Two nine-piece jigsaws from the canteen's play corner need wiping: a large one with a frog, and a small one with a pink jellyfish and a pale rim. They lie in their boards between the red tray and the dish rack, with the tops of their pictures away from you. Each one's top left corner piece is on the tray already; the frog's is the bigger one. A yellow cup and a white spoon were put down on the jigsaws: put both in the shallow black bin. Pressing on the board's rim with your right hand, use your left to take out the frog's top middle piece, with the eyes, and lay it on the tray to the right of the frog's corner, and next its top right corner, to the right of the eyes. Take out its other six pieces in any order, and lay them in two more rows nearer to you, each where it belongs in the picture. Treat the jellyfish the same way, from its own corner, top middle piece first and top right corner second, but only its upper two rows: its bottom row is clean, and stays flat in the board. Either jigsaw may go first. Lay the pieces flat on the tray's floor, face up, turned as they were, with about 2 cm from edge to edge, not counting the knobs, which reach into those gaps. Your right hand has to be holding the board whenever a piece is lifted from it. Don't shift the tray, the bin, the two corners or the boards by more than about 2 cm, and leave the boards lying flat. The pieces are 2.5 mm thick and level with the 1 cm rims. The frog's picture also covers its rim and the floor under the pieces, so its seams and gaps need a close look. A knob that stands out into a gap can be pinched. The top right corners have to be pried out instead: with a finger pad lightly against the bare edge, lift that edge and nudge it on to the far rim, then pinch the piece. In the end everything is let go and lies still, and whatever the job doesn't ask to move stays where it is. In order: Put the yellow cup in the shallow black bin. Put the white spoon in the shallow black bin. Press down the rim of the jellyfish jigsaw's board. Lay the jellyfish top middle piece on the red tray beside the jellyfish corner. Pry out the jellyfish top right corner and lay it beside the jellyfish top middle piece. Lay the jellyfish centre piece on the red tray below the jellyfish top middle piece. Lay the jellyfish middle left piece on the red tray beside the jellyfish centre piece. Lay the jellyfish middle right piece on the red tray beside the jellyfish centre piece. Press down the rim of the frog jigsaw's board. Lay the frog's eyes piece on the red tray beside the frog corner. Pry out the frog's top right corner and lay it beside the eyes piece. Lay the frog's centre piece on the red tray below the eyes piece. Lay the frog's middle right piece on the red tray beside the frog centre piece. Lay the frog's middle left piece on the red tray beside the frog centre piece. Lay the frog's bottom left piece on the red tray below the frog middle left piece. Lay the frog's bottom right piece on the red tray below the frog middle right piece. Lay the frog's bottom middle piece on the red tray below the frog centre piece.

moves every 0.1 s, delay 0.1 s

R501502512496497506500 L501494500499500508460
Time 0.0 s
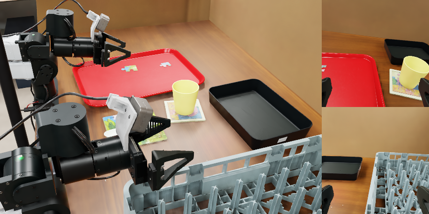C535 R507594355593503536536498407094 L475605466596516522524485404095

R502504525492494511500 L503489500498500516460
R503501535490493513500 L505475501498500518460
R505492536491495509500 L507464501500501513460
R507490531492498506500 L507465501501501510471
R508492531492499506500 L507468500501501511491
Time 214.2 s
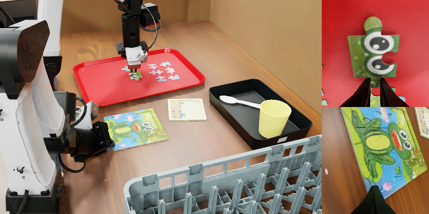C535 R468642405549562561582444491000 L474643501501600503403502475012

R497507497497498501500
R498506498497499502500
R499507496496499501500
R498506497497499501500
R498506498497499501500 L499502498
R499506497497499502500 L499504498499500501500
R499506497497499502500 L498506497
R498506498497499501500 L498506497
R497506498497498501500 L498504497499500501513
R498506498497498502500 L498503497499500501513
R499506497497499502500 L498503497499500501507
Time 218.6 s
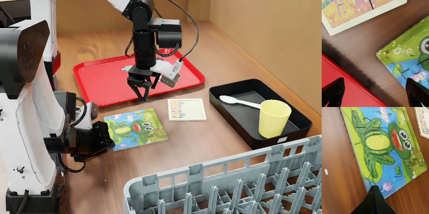C535 R468642405549562561582444491000 L490632444503600505468505405067

R497506498497498502500 L513492463497476497500
R497506498497498501500 L512493468497480497500
R497506498497498502500 L512493466496478497500
R498506497497498502500 L513494464496476497500
R498506498497498502500 L512494467496480497500
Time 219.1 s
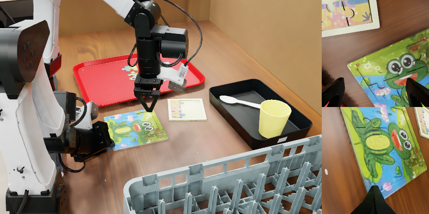C535 R468642405549562561582444491000 L493632432503600503488503401067

R497506498497498502500 L511499468496480498500
R497506498497498502500 L511503470497480498500
R497506498497498502500 L510505469497481498500
R497506497497498502500 L509502475497485497500
R497506498497498502500 L511500480497484496500
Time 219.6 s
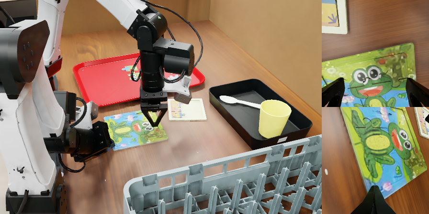C535 R468642405549562561582444491000 L495636421501600501509501400067

R497506498497498502500 L511499482497483496500
R497506498497498501500 L510500483497484496500
R497506498497498502500 L509500485497486497500
R498506497497498502500 L507500489498490498500
R498506498497498502500 L506501492499494499500
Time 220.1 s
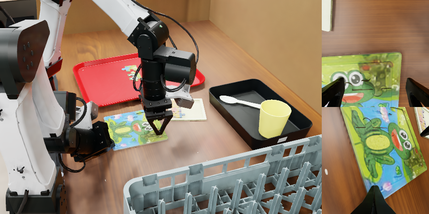C535 R468642405549562561582444491000 L496639416501600499527499404067

R497506498497498502500 L505501493499497499500
R497506498497498502500 L505501494
R497506498497498502500 L506499494499499498500
R497506498497498502500 L505498495
R497506498497498502500 L504497495
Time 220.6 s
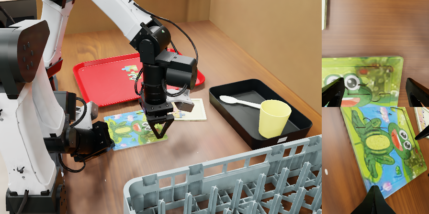C535 R468642405549562561582444491000 L496641416499600499529500404067

R497506498497498502500 L505495495
R497506498497498502500 L505495495
R497506498497498502500 L505495495
R497506498497498502500 L505495495
R497506498497498502500 L504496496
R497506498497498502500 L503497498
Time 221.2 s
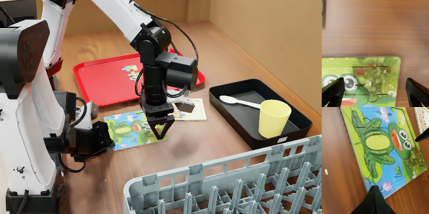C535 R468642405549562561582444491000 L497641415500600499529499404067

R497506498497498502500 L502498500
R497506498497498502500 L502498500
R497506498497498502500 L501498500
R497506498497498502500 L501498500
R497506498497498502500
R497506498497498502500
R497506498497498502500
R497506498497498502500 L501499500
R497506498497498502500 L502500499
R497506498497498502500 L501502500501500501500
R497506498497498502500 L500506501
R497506498497498502500 L498509501502500503500
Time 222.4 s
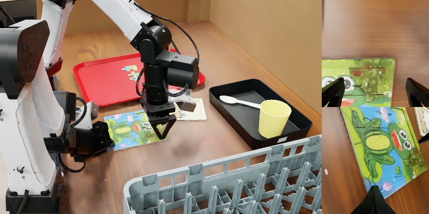C535 R468642405549562561582444491000 L498640414502600498530498405067

R497506498497498502500 L495513503502500504500
R497506498497498502500 L494515503502500505500
R497506498497498502500 L493516504503500505500
R497506498497498502500 L493517504503500505500
R497506498497498502500 L493515504503500505500
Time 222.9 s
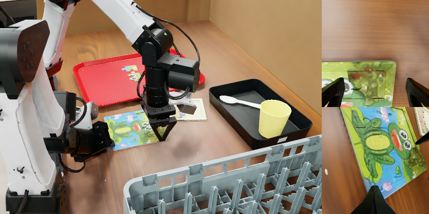C535 R468642405549562561582444491000 L498643414499600499530500404067

R497506498497498502500 L494511503502500504500
R497506498497498502500 L496507502
R497506498497498502500 L496506502
R497506498497498502500 L496506502
R497506498497498502500 L496507503
R497506498497498502500 L496507503
R497506498497498502500 L496507503
R497506498497498502500 L497506502
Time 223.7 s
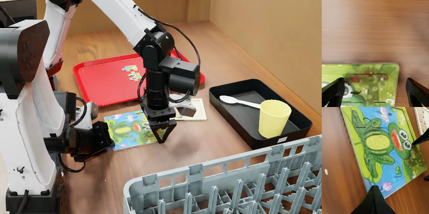C535 R468642405549562561582444491000 L497644414497600500530501404067

R497506498497498501500 L498503502
R497506498497498502500 L498503502
R498506497497498502500 L498503501
R498506497497498502500 L498503501
R497506498497498502500 L498503502
R497506498497498502500 L498503502
R497506498497498502500 L498503502
R497506498497498502500 L498503501
R497506498497498502500 L498503501
R497506498497498502500 L498502501500500500495
R497506498497498502500 L498503501500500500495
R497506498497498502500 L497502502500500501491
R497506498497498502500 L497502501500500501491
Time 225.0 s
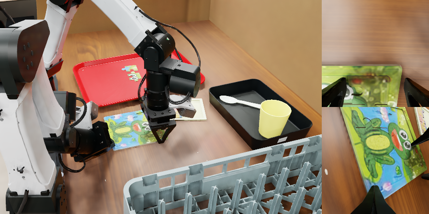C535 R468642405549562561582444491000 L497644415497600501530502404060

R497506498497498502500 L497502501500500501491
R497506498497498502500 L497502500499500501491
R497506498497498502500 L497502500499500501491
R497506498497498502500 L496502501500500501491
R497506498497498502500 L496502501500500501495
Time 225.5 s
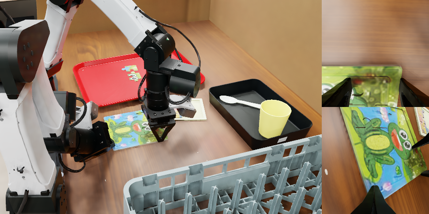C535 R468642405549562561582444491000 L497644415497600502530502404052

R497506498497498502500 L496502501500500501495
R497506497497498502500 L496502501500500501495
R497506498498498502500 L496502501500500501506
R497506498498498501500 L496502501
R497506497497498501500 L496502501
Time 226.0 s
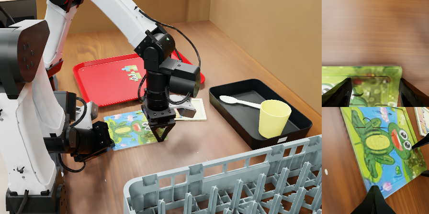C535 R468642405549562561582444491000 L497644415497600502530502405052

R497507496497498502500 L496502501
R498507497497498502500 L496502501
R497506497497498501500 L496502501
R497507497497498501500 L496502501
R498506497497498502500 L498502501500500501514
R498507497497498502500 L499502501
R497506497497498501500 L499501502502500501495
R497506497497498502500 L498501503504500502488
R497506497497498502500 L500500501506500502494
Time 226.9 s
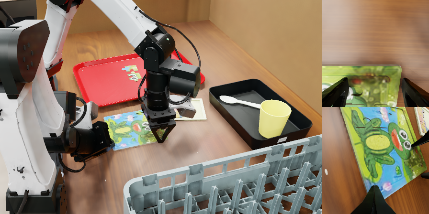C535 R468642405549562561582444491000 L497644415497600502530503405053

R497506498498498501500 L502499499508500502500
R497506498498498502500 L502498499509500502500
R498507496497498502500 L502499499511500502500
R497507496497498501500 L502499499511500502500
R497507496497498501500 L502499499511500501500
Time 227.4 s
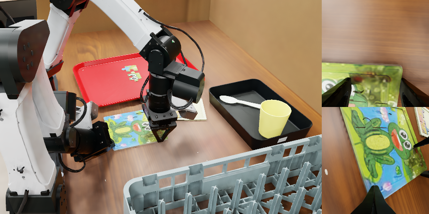C535 R468642405549562561582444491000 L497644415493599510530512405053

R498507496497498501500 L502499499510500501500
R498507496497498502500 L502500499509500501500
R497507496497498502500 L502500499506502500500
R497507496497498501500 L502501499504504499500
R497507496497498501500 L503501500503507499500
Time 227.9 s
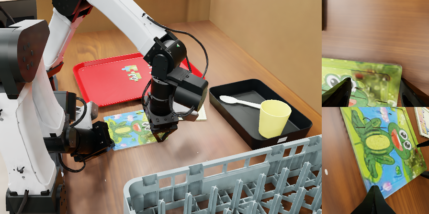C535 R468642405549562561582444491000 L497643415490598519529521407053

R498507496497498501500 L503501501502510499500
R498507496497498501500 L503501501502513500500
R497507496497498502500 L502501502502515500500
R497507496497498502500 L502501502501514500500
R497507496497498501500 L501502502500513499500
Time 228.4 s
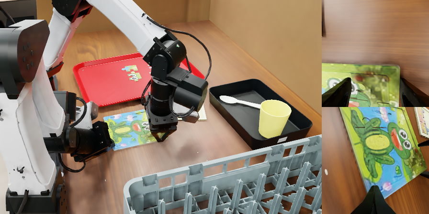C535 R468642405549562561582444491000 L498643415492597521518522404053

R497507496497498501500 L501502502497510499500
R497507496497498501500 L500503502495507499500
R498507496497498502500 L499503501494505500500
R498507496497498502500 L498503501493503500500
R497507496497498501500 L498503501494502501500
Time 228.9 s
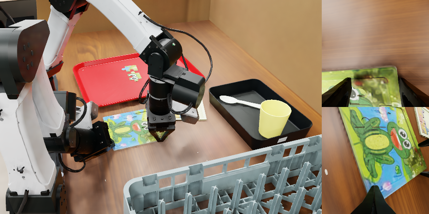C535 R468642405549562561582444491000 L498644415496599517511517402053

R497507496497498501500 L498502500496501501500
R497507496497498502500 L498502500
R498507496497498502500 L498502500
R498507496497498501500 L498501500
R497507496497498501500 L498501500
R497507496497498502500 L498502500
R497507496497498502500 L498502500
R497507496497498501500 L501491499498501498515
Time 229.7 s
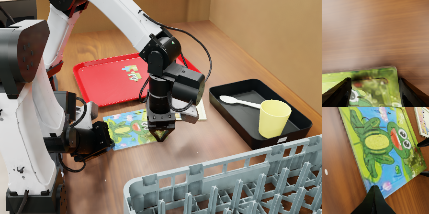C535 R468642405549562561582444491000 L498644415496599514511515402053

R497507497497498501500 L504481497496501495515
R497507496497498502500 L505475496493498492508
R498507496497498502500 L507469494489494490500
R497507496497498501500 L507468494488490490500
R497507496497498501500 L508469495487487490500
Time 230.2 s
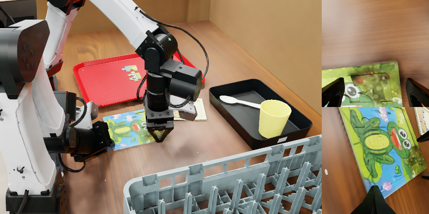C535 R468642405549562561582444491000 L498641415499600509515509402067

R498507496497498501500 L505479498489486493500
R498507496497498501500 L502486499491487495500
R497507496497498501500 L503488498492489496500
R497507496497498502500 L504487498494493496500
R497507496497498502500 L506487498496495496500
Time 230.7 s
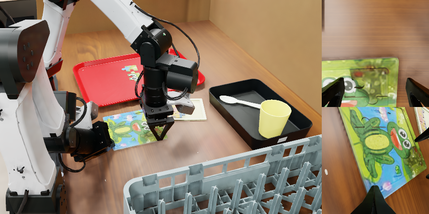C535 R468642405549562561582444491000 L496642415499600502527502404067

R497507496497498501500 L506488499497497496500
R497507496497498501500 L506491499498498497500
R497507496497498502500 L506491499498498497500
R498507496497498502500 L507490499498498497500
R497507496497498501500 L507490500498498497500
R497507496497498501500 L507490500498498496500
R497507496497498502500 L507490500499498496500
R498507496497498501500 L507490499499499497500
R497507496497498501500 L506490500499499497500
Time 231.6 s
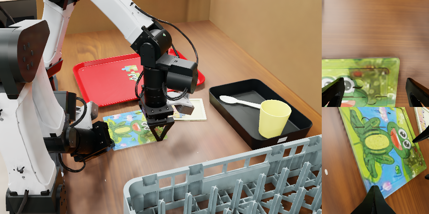C535 R468642405549562561582444491000 L496642415498600500530501405067

R497507496497498502500 L506491499499499497500
R497507496497498502500 L506491499499499497500
R497507496497498501500 L506491498499500497500
R497507497497498502500 L505491498499500497500
R498507496497498501500 L505493499
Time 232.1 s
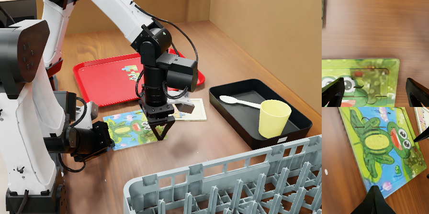C535 R468642405549562561582444491000 L497641415500600499531500405067

R497507496497498501500 L503496499
R497507496497498502500
R497507496497498502500
R497507496497498501500
R497507497497498502500 L499501500
R497507496497498502500 L498502501
R497507496497498501500 L497505502500500501500
R497506497497498501500 L496507502501500502500
R497507496497498502500 L495510502501500503500
R498507496497498502500 L495512503502500504500
R497506497497498501500 L494515503502500505500
R497507497497498502500 L493518503502500505500
R497506497497498502500 L493520503502500506500
R497506497497498501500 L492519504502500506500
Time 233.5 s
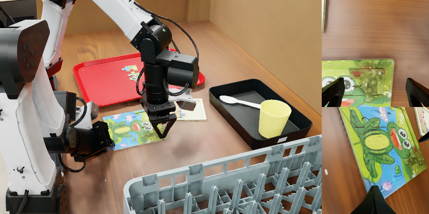C535 R468642405549562561582444491000 L498640415501600499531499405067

R497506497498498502500 L493517503502500505500
R497506497498498502500 L494515503502500505500
R497507497497498501500 L493515503502500505500
R497507496497498501500 L494515502502500504500
R498507496497498501500 L495512502502500503500
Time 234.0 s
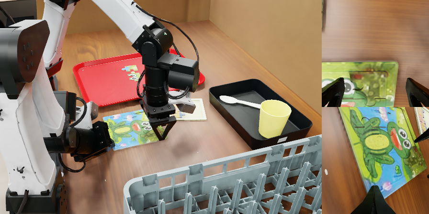C535 R468642405549562561582444491000 L497643415498600500531501405067

R498507496497498501500 L496507502
R497507496497498502500 L497504501
R497507496497498502500 L497503501
R497507496497498501500 L497503500
R497507497497498501500 L497502500
R497507496497498501500 L497502500
R498507496497498502500 L498502501
R498507496497499502500 L498502501
R497507496497498501500 L498502501
R497507497497498502500 L498502501
R497507496497498502500 L498502501
R497507496497498501500 L498501501500500501495
R497506497497498502500 L498502501500500501495
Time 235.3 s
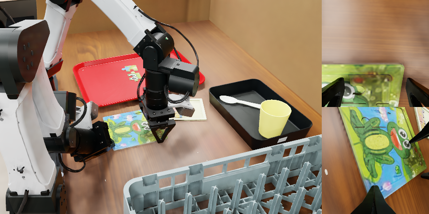C535 R468642405549562561582444491000 L497644416497600501532502405066

R497507496497498502500 L498501500500500501491
R497506497498498501500 L499501499499501501491
R497506497497498501500 L499501499499501501491
R498507496497498501500 L498501499499501501491
R498507496497498502500 L498502500499500501491
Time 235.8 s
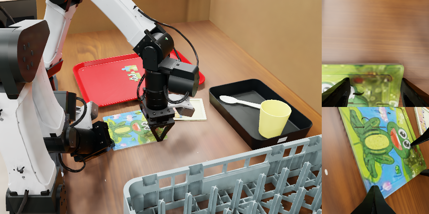C535 R468642405549562561582444491000 L497644415497600501532502405054

R497507496497498502500 L498502502500500501491
R497507496497498501500 L497502502500500501495
R497507496497498501500 L498502502500500501495
R497507496497498501500 L498502502500500501495
R498507496497498501500 L497502502500501501506
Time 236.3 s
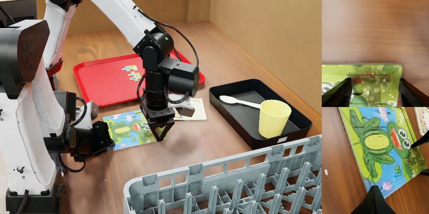C535 R468642405549562561582444491000 L497644415497600501532502405051

R498507496497498501500 L498502502
R497507496497498501500 L497502502
R497507496497498501500 L498502502
R498507496497498501500 L498502502
R498507496497498501500 L497502502
R497507496497498501500 L498502502
R497507496497498501500 L498502501500500501514
R497507496497498501500 L498502501
R498507496497498501500 L497502502502500502494
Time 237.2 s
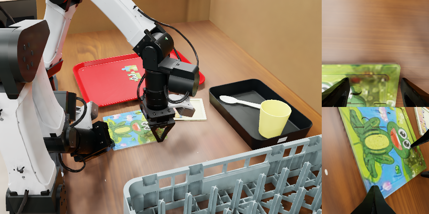C535 R468642405549562561582444491000 L497644415498600500532501405064

R498507496497498501500 L498501503504500502487
R497507496497498501500 L500500501506501502493
R497507496497498501500 L501500499507501503500
R498507496497498501500 L502499500509500502500
R498507496497498501500 L502498500510501502500
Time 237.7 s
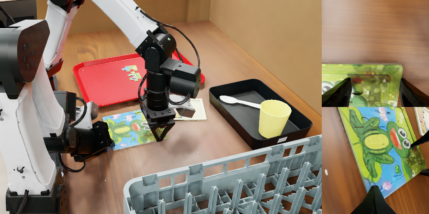C535 R468642405549562561582444491000 L496644415494600504532506405052

R497507496497498501500 L502499500511501501500
R497507496497498501500 L502499500511501501500
R498507496497498501500 L502499500511501501500
R498507496497498501500 L502499500510501501500
R497507496497498501500 L502500500508501501500
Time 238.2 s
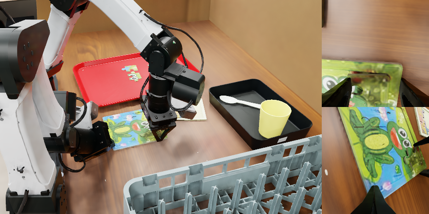C535 R468642405549562561582444491000 L496644415491599514532516407052

R497507496497498501500 L502500500506501500500
R498507496497498501500 L502501500505501500500
R498507496497498501500 L502501501504501499500
R497507496497498501500 L502501501504501499500
R497507496497498501500 L502501501503501499500
